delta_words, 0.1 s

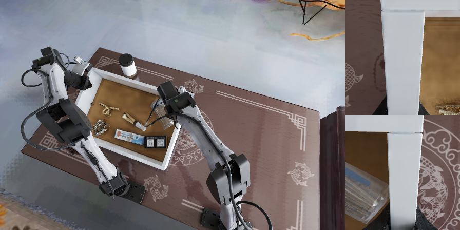R 41 681 320, 16 92 35, 94 -3 -35, 15. L -409 687 482, 17 92 35, 93 -4 -36, 15. Camera 828, 0 91 42, 100 0 0

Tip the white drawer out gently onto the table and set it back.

R right 60 up 76 near 32 tipaway 1 ccw 2 close 5 L right 58 up 79 near 29 ccw 3 close 5
